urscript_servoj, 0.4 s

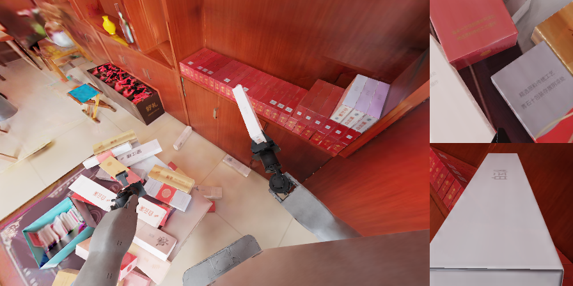R joints 30 -21 3 122 16 -10 -23, 467 -310 467, 98 -20 8, -21 -81 55, 41. L joints 6 33 -30 -91 64 36 -40, 586 258 219, 59 6 -81, 12 -99 1, 0. Torso joints -307. Base. Head -26 55. Camera 180 28 998, 51 -25 -82, -44 -90 0
servoj([0.5173, -0.3677, 0.0473, 2.1304, 0.2760, -0.1730, -0.4084]) # right
rq_move(140) # right
servoj([0.1124, 0.5762, -0.5157, -1.5909, 1.1213, 0.6214, -0.7012]) # left
rq_move(255) # left
set_torso([-0.307])
set_base([0.000, 0.000, 0.0000])
set_head([-0.4554, 0.9637])

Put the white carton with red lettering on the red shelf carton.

servoj([0.4992, -0.2958, -0.0496, 2.1691, 0.1589, -0.2260, -0.4227]) # right
rq_move(255) # right
servoj([0.1148, 0.5765, -0.5141, -1.5909, 1.1213, 0.6205, -0.7012]) # left
set_base([0.000, 0.000, -0.0002])
set_head([-0.4548, 0.9654])
